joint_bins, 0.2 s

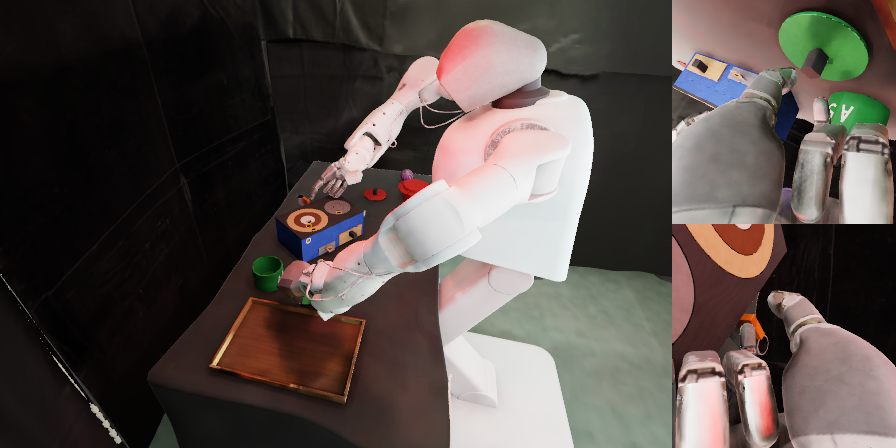R joints 105 -27 -40 87 38 -44 -8, 563 -56 126, 42 77 -48, -23 60 77, 29, tips -45 -76 198, -43 -114 198, -24 -78 95, -3 -79 90, 15 -86 80. L joints 96 -59 -49 84 -63 -26 13, 465 274 53, 8 -50 -86, 99 11 3, 30, tips -47 76 196, -46 114 195, -26 77 97, -6 79 92, 12 85 81. Camera 159 968 784, 24 -78 -58, -95 -30 0

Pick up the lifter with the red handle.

132 127 128 132 128 127 126 80 128 128 128 128 128 128 128 128 128 128 128 128 128 128 128 128 128 128 128 128 128 128 86 128 128 128 128 128 128 128 128 128 128 128 128 128 128 128
